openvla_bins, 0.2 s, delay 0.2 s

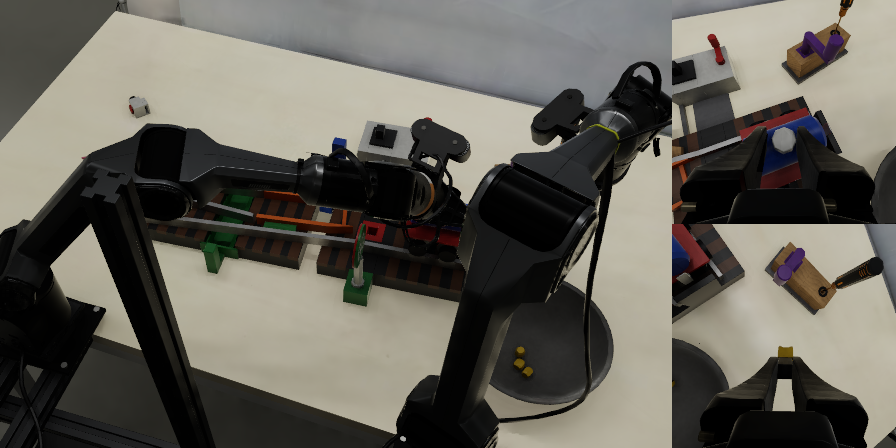R 336 -56 1031, 5 31 95, 75 -64 17, 12. L 146 -37 1084, 39 -2 92, 83 44 -34, 27. Camera 960, 0 -63 -78

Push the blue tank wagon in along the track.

128 128 128 128 128 128 0 112 125 131 127 126 126 67
